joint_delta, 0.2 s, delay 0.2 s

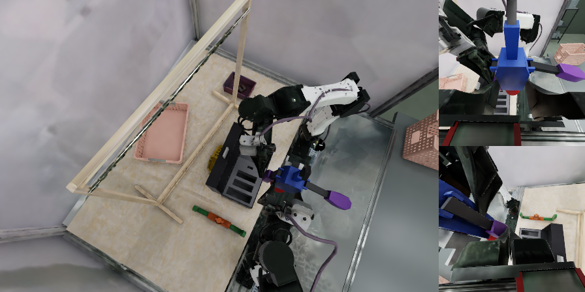R joints 43 89 99 -48 -64 -14, 151 44 355, -36 89 -27, 90 26 -34, 0. L joints -45 49 77 -35 41 3, 82 66 419, 7 -100 -7, -100 -7 0, 62. Camera 206 209 1007, 14 -27 -95, -89 -46 0

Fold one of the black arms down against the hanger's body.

R521478488493479505500 L493500503493488501460
